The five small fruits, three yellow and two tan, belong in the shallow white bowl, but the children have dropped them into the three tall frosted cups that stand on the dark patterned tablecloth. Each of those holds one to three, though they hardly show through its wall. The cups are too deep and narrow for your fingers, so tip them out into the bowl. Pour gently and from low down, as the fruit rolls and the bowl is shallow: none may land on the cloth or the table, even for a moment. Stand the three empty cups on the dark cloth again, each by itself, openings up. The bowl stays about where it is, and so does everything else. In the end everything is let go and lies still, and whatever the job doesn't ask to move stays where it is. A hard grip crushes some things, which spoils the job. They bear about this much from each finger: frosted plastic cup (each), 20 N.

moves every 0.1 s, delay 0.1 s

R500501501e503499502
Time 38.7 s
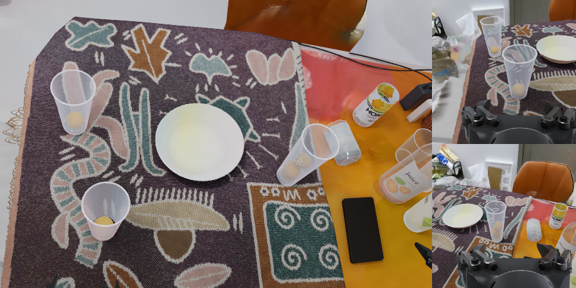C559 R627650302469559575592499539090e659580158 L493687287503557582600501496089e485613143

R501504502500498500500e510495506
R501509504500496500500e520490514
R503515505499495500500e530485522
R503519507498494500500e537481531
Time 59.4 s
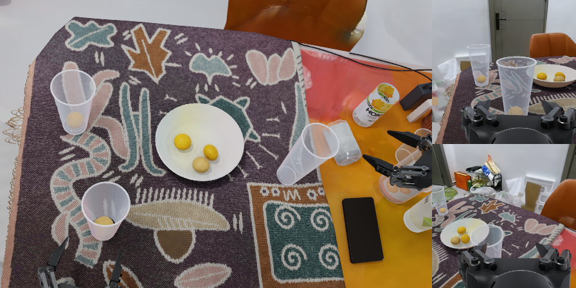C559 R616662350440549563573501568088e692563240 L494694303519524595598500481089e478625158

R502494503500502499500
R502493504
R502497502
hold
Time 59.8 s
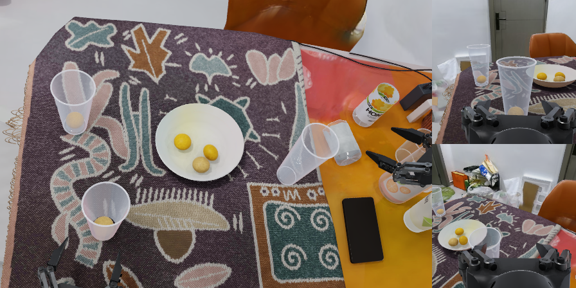C559 R617660350442550564574500567088e692563238 L494694303519524595598500481089e478625158

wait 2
L501502505
L502503510
L504504519
L505505522
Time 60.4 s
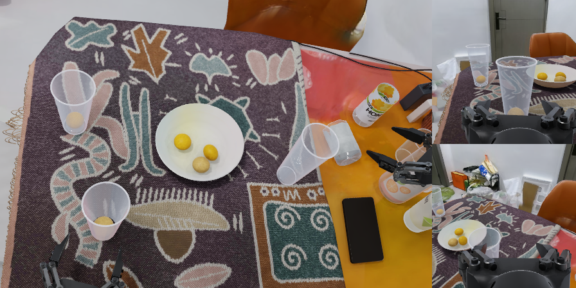C559 R617660350442550564574500567088e693563238 L495695306519524595598500481089e478627160

L503503517
L502504513501500499495
L502505513500500499495
L503504513500500500492
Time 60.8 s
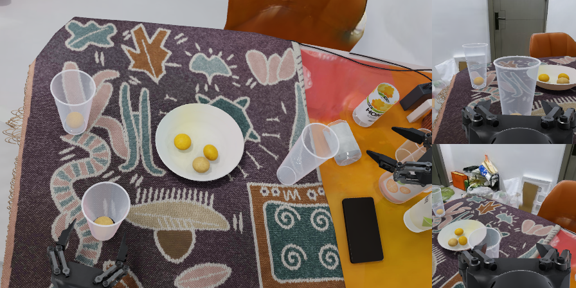C559 R617660350442550564574500567088e693563238 L496697313519524595598500480087e479631165

L502501509500500500495e494503509
L501502507500499500490e493502507
L500502507500500500491
L501502507500500500494
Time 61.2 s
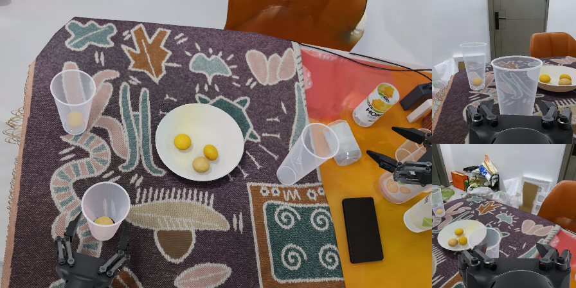C559 R617660350442550564574500567088e693563238 L498698316519524595598500481078e478633169

L499502507
L500502506
L500501505
L500501503500500500495
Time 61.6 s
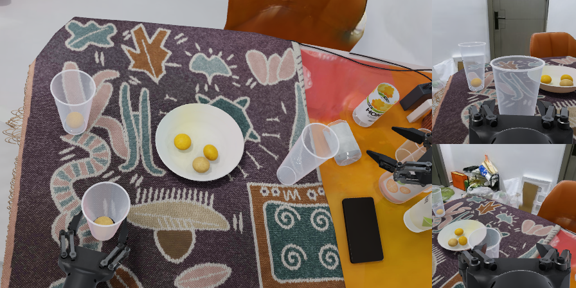C559 R617660350442550564574500567088e693563238 L498698319519524595598500480074e478634171

L499500501500500500495
L499500500500500500490
L499500500500500500490
L499500500500500500490
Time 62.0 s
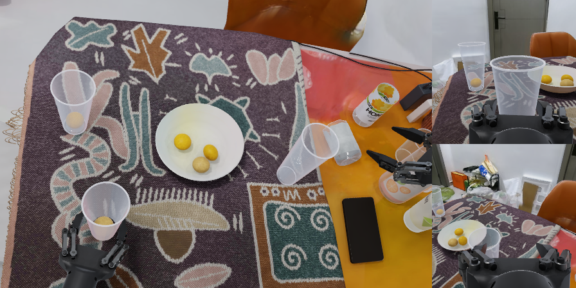C559 R617660351442550564574500567088e693563238 L498699320519524595598500480066e478635172

L499500500500499500490
L499500500500500500495
L499500500500500500495
L500500500500500500495
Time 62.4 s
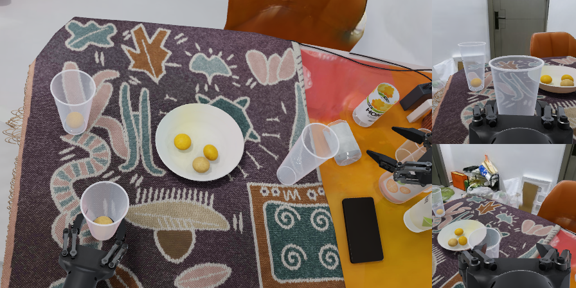C559 R617660351442550564574500567088e693563238 L498699320519524595598500480064e478635171

L500500500500500500505
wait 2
L500493500
L500487500
L501480507503502507500
L502478513505503514500
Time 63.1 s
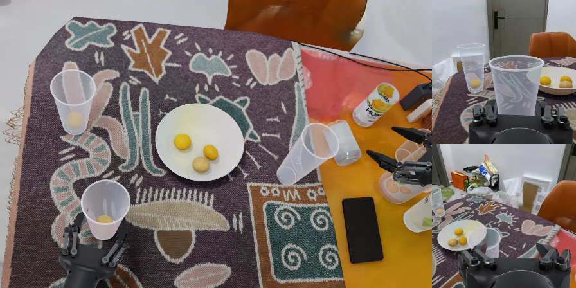C559 R617660351442550564574500567088e693563238 L498696320519524595598502480064e477634171

L506481521505505517500
L509486526505506517500
L509490531505505517500
L510494533505505516500
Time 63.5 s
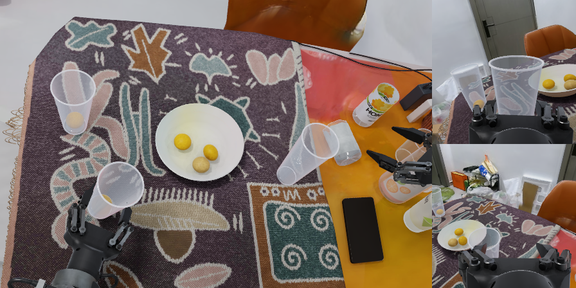C559 R617660351442550564574500567088e693563238 L500691328520523595593526474064e474636176

L510497534504504514500
L509499534504504514500
L510499534504504513500
L509500534503503512500
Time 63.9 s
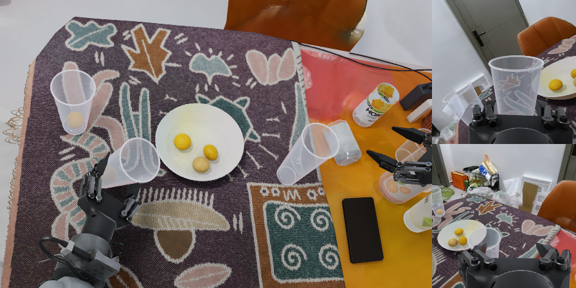C559 R617660351442550564574500567088e693563238 L503690341521523595583547470064e473640188

L510500534503503512500
L510500534503504512500
L510501534503504512500
L509501534503503512500
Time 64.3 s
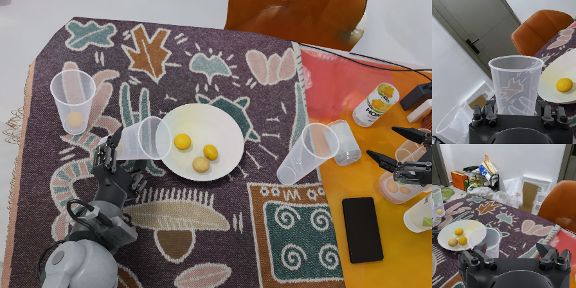C559 R617660351442550564574500567088e693563238 L507690355522523595572562469064e474643201

L510501534504503512500
L510501534504504513500
L509502532503504514500
L508501528503504513500
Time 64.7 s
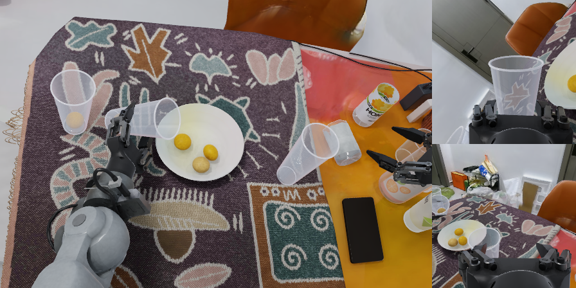C559 R617660351442550564574500567088e693563238 L510691368522522595557576469064e474644215

L507501521503503510500e496496526
L505502517503503510500e494495522
L504502513502503511500
L502501512502503510500
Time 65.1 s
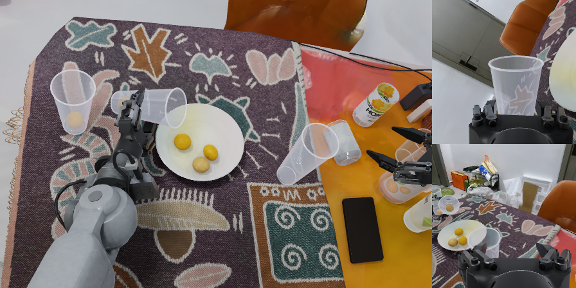C559 R617660351442550564574500567088e693563238 L512692376523523595543585469064e474643225

L502500510502502508500
L501500506501501504500
L502501505502502505500
L504501506503503509500
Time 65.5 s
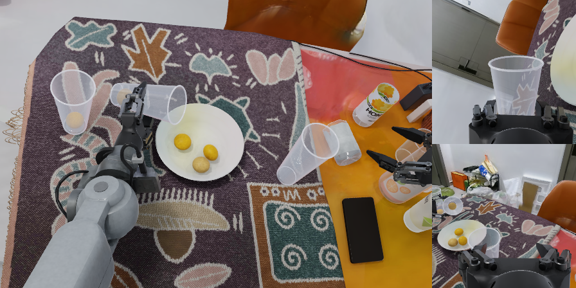C559 R617660351442550564574500567088e693563238 L512692380523523594533589470064e473642229

L503501506502503509500
L502502505502502506500
L501503503501501505500
L501503501e496497505
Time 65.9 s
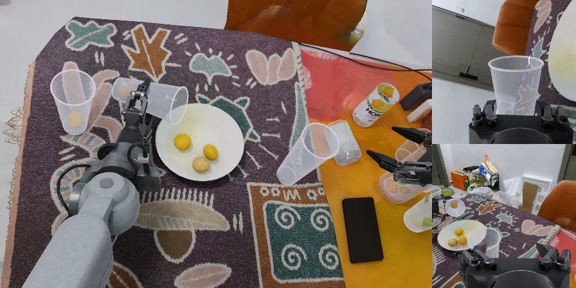C559 R617660351442550564574500567088e693563238 L513693382524523594523593472064e473641232

L503500501e496497504
hold
hold
hold
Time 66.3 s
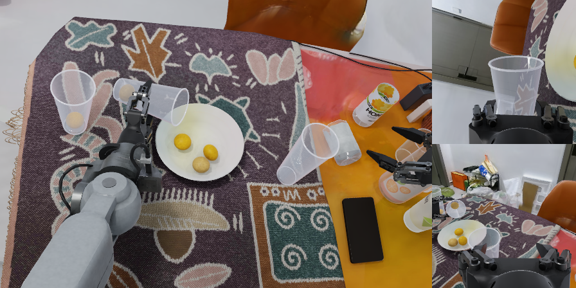C559 R617660351442550564574500567088e693563238 L514694382524524594521593471064e472640233

hold
L500501500503500504500
L500504500505500509500
L503508498506501514500
L507506498507501516500
L507501498507500516500
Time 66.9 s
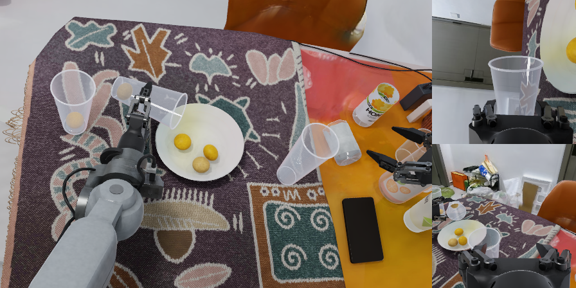C559 R617660351442550564574500567088e693563238 L513695382521520596506598479064e473640234

L508497498507500515500
L508494498507501512500
L508495498506501511500
L506495498504500510500
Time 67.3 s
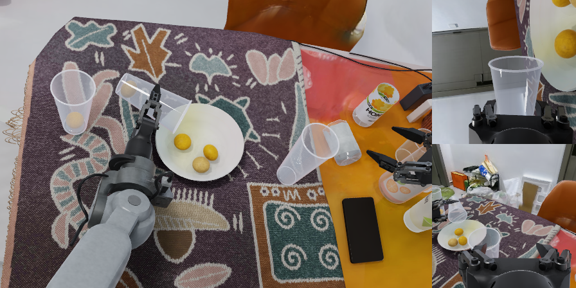C559 R617660351442550564574500567088e693563238 L515694381517514598486598488064e474640236

L507494498504500509500
L507493498504500508500
L508494498504501507500
L508494498504501507500
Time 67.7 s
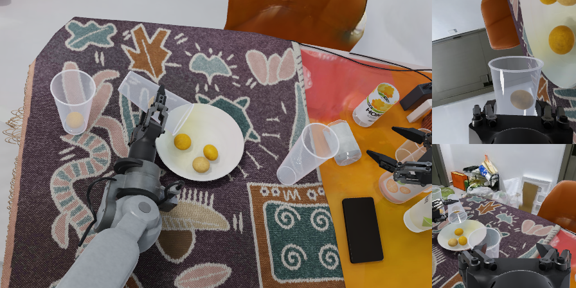C559 R617660351442550564574500567088e693563238 L516692380515511598473596493064e474640236

L507494498504500507500
L507495498503500507500
L508496498503501507500
L507495498504501507500
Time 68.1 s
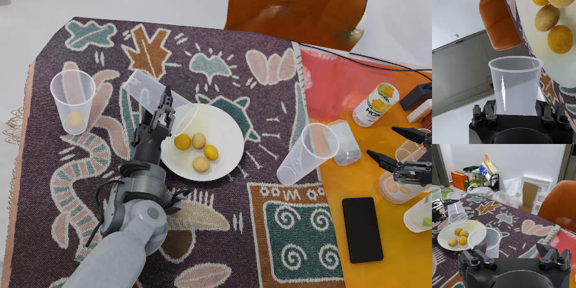C559 R617660351442550564574500567088e693563238 L518690379514507599463593498064e475640237

L506496498504500508500
L507497498503500507500
L507497498502500506500e509504496
L504498499502500504500e508504495
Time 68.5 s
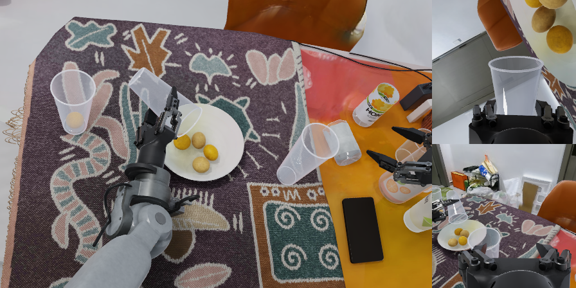C559 R617660351442550564574500567088e693563238 L520688379514504599453588503064e475640237

L501502498
L500503499
L501502499
hold
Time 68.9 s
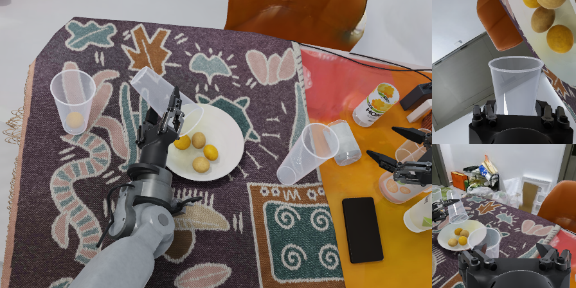C559 R617660351442550564574500567088e693563238 L520688379514503599451587504064e477641236

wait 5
L500497499499500496500
L499493499498499493500
L498491497497498488500
L498491496496498483500
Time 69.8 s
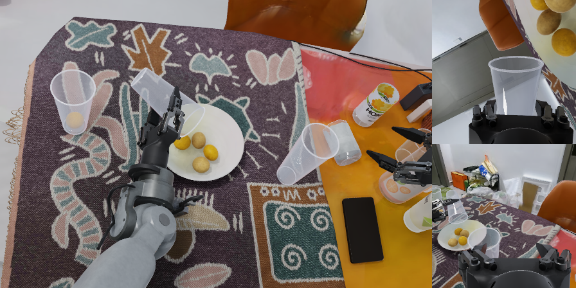C559 R617660351442550564574500567088e693563238 L520687378513504599457590502064e477642234

L497493493496498481500e504506480
L496493492496498481500e504506479
L495495490496497481500
L495494489496498481500
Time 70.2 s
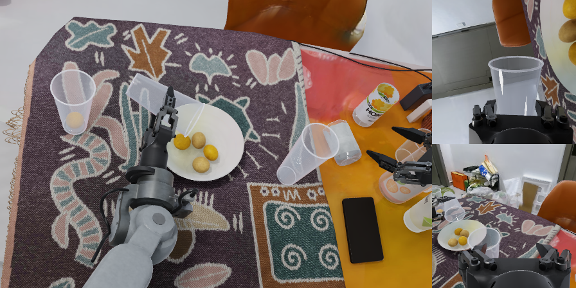C559 R617660351442550564574500567088e693563238 L519686375511507599483598495064e478643227

L494495485496498481500
L492495483496497481500
L492496481495498481500
L491496480496498482500
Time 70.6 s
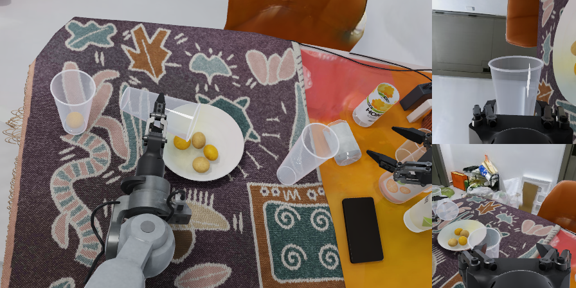C559 R617660351442550564574500567088e693563238 L517685369510511599511599488064e478644219

L489496478496497482500
L490498476496498481500e489497475
L489498474496498481500e487495474
L488498474496498482500
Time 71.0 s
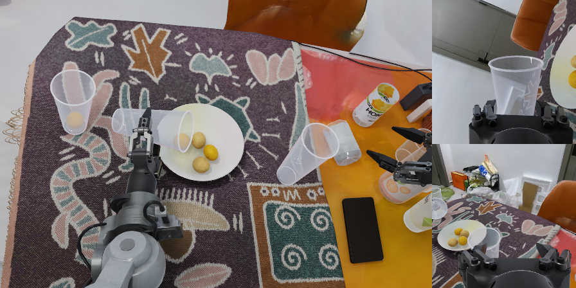C559 R617660351442550564574500567088e693563238 L514685360510514598538591483064e475644208

L490499473496498482500
L488500473496498482500
L488501472496498482500
L488501472496498482500
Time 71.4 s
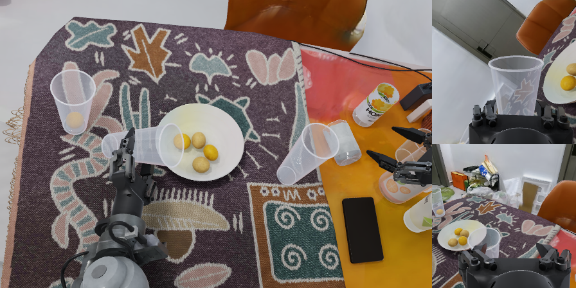C559 R617660351442550564574500567088e693563238 L509685348511517598561577479064e473642196

L488502473495497482500
L488502473495497482500
L490501475496498481500
L489503476496498482500
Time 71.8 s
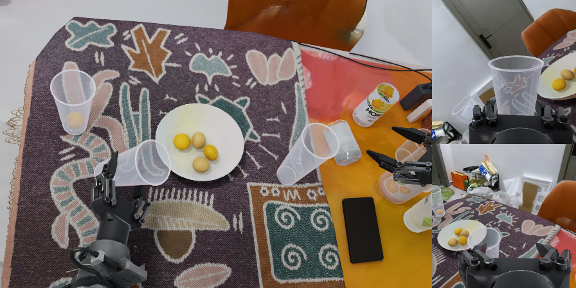C559 R617660351442550564574500567088e693563238 L505687337513520597580555478064e472639185

L489504478496498482500
L490505479496498482500
L491505481496498482500
L492505482496498482500
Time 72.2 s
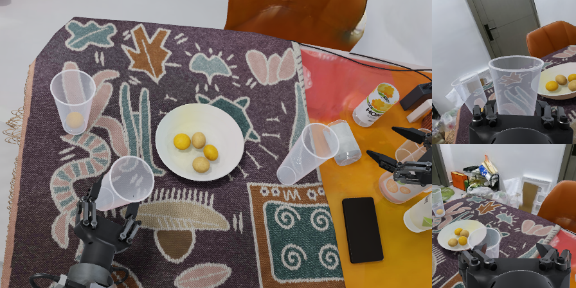C559 R617660351442550564574500567088e693563238 L501689328516522596593530478064e472635177

L493506485496498483500
L493508486496498484500
L494511489497498488500
L495513491498499493500
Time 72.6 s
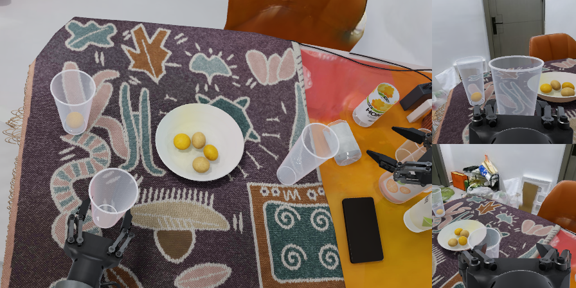C559 R617660351442550564574500567088e693563238 L499691322518523596598506480064e472633172

L497511493498500495500
L498507496499500497500
L499505498
L499506499
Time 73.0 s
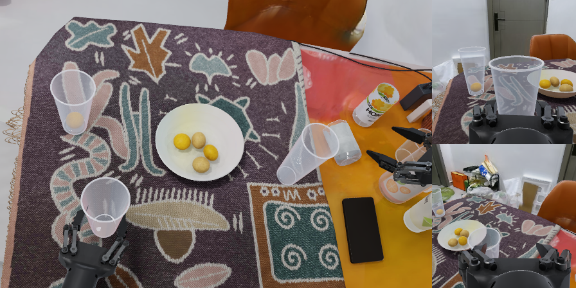C559 R617660351442550564574500567088e693563238 L498695320519523595598500480064e472633172

L500507500
L501506501
L502505501
L502504501
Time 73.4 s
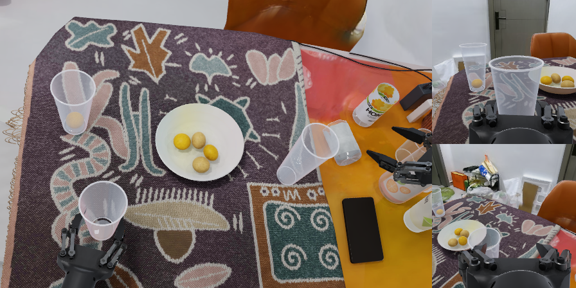C559 R617660351442550564574500567088e693563238 L497698319519523595598499481064e472633172

L502502501500500500526
L502501501500500500526
L502500501500500500520
L501500501500500500506
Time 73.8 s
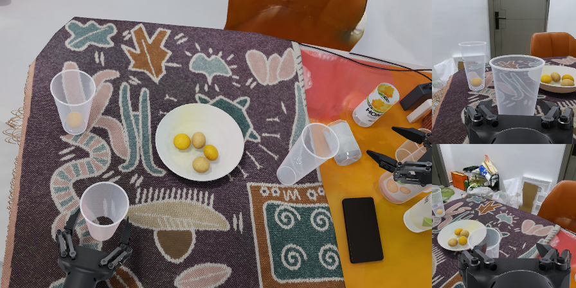C559 R617660351442550564574500567088e693563238 L497699319519523595598499481086e473634173

hold
hold
hold
hold
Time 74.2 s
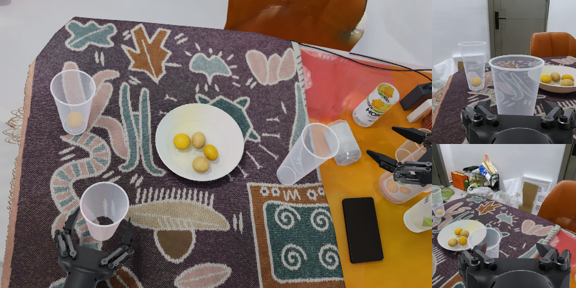C559 R617660351442550564574500567088e693563238 L498699319519523595598499481089e473633172

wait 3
L499498494
L498496488
L495490477
L492484472
L492479472
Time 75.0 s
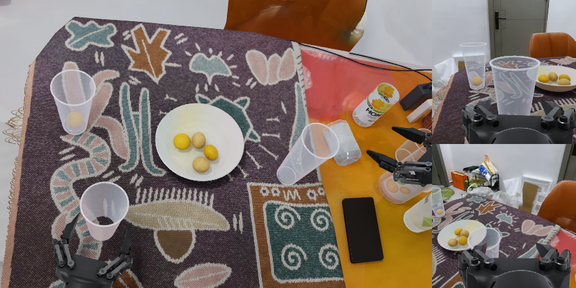C559 R617660351442550564574500567088e693563238 L497697313519524595598499481089e472630168

L493474476
L492469482
L492467487
L490465496501503500500
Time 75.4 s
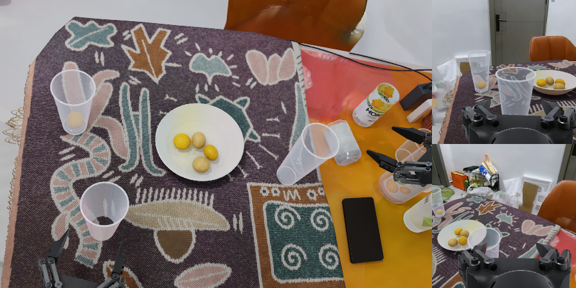C559 R617660351442550564574500567088e693563238 L494687305519524595598499481089e467622159

L489465503501505500500
L486469513501507501500
L487474519501507500500
L484480527501506501500
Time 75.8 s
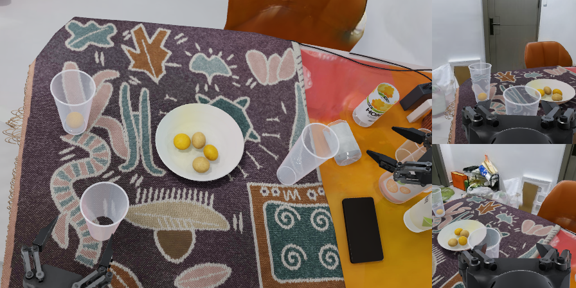C559 R617660351442550564574500567088e693563238 L490676306526524594597498474089e459616159

L484485530501506501500
L483492531501506501500
L483498532501505500500
L484503532501505500500
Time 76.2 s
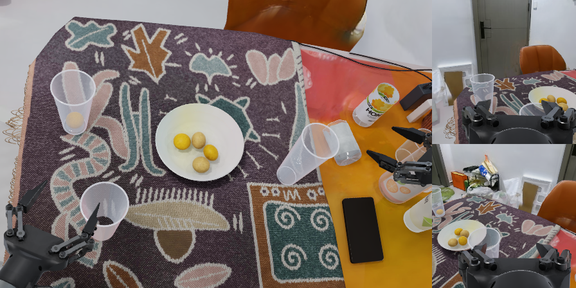C559 R617660351442550564574500567088e693563238 L484671318534523591594499466089e452618168

L485506531500505501500
L484509531500504501500
L485511531500504500500
L486515529500504500500
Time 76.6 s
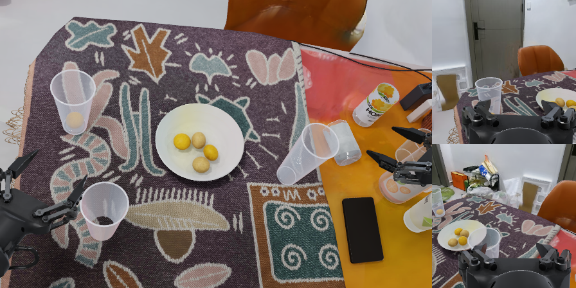C559 R617660351442550564574500567088e693563238 L478673331540522589591499459089e448623181

L486515529500504500500
L487517528500504500500
L487518528500504500500
L487521527500504500500
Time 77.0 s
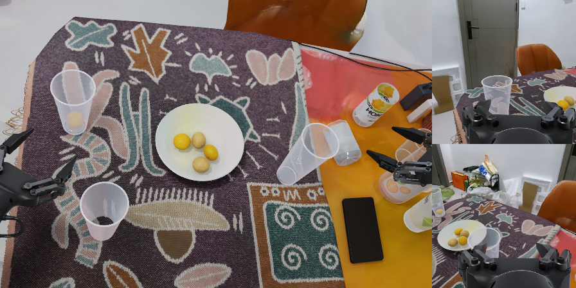C559 R617660351442550564574500567088e693563238 L474679342546522586588499453089e447628196

L487522527500504500500
L492515516
L493514513499502501500
L496516513500504501500
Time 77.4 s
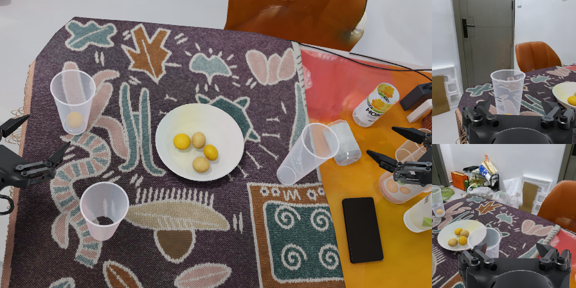C559 R617660351442550564574500567088e693563238 L470685351550522584586499449089e449631209

L494515515500503500500
L495510508
L497509506499502500500
L499509506500503500500
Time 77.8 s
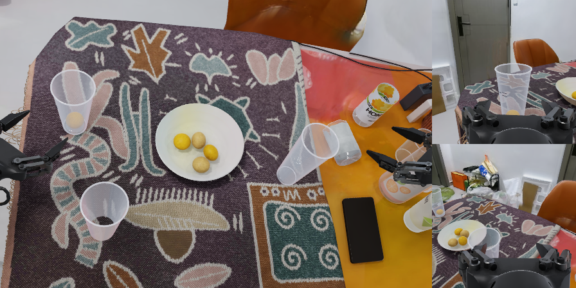C559 R617660351442550564574500567088e693563238 L469690355553522582584499446089e450632218

L498508507500502500500
L498508505500502500500
L499507504
L498505503
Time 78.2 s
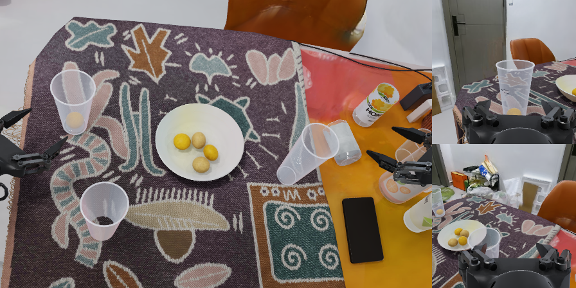C559 R617660351442550564574500567088e693563238 L468692358555521580582500443089e452632224

L500505502500502500500
L502504504
L501504504
L501503501
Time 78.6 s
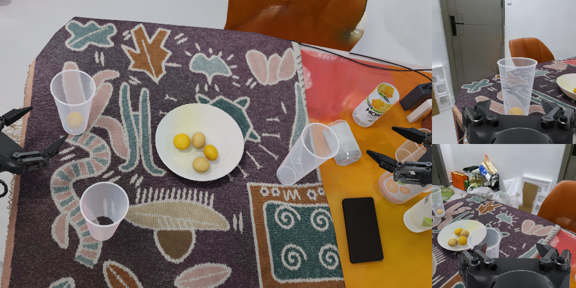C559 R617660351442550564574500567088e693563238 L468694359557521580582500442089e453632228

hold
hold
hold
L504501503
L507502507
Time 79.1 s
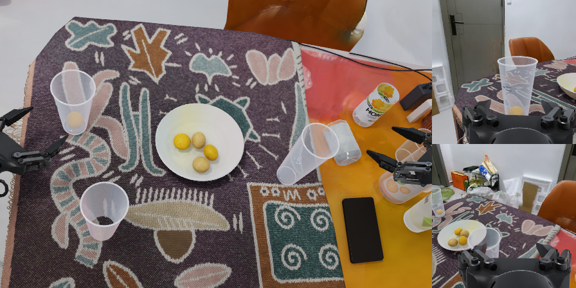C559 R617660351442550564574500567088e693563238 L468695360557521580581500442089e453632230

L512504515500501500500
L513505518
L510503514
L507504510499500500495
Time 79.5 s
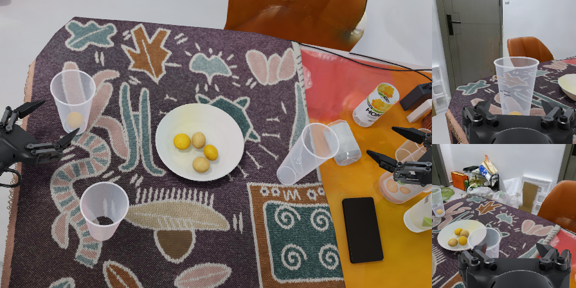C559 R617660351442550564574500567088e693563238 L473696365558521579581500441089e456632235

L506505510499500501495
L508503511500500500493
L505502507500500500495
L503503505500500500490
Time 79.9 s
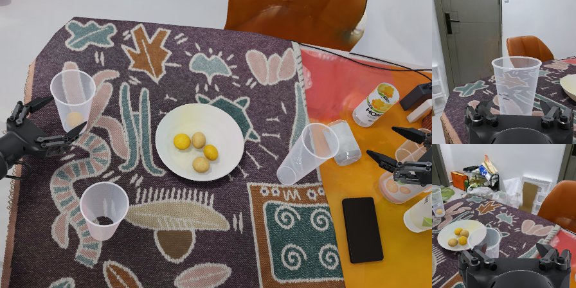C559 R617660351442550564574500567088e693563238 L476697369558522579581500441083e458632240

L503502505500499500491
L505502505500500500494
L504502504
L503501505
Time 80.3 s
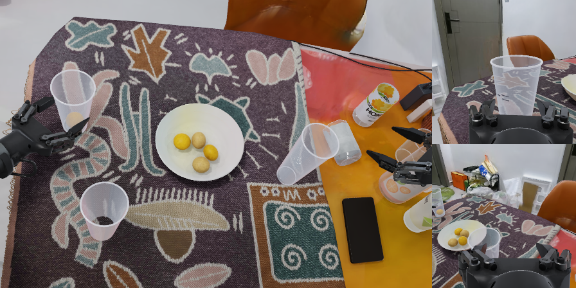C559 R617660351442550564574500567088e693563238 L478698371558522579581500441074e460631243

L502502504
L502502502500500500495
L500501500500500500495
L500500500500500500490
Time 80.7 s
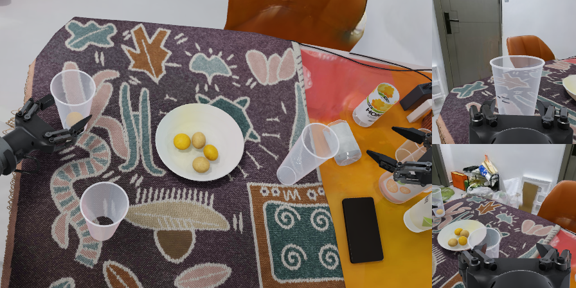C559 R617660351442550564574500567088e693563238 L479698373558522579581500441071e461631245

L500500500500500500490
L500500500500500500490
L500500500500500500490
L500500500500500500495
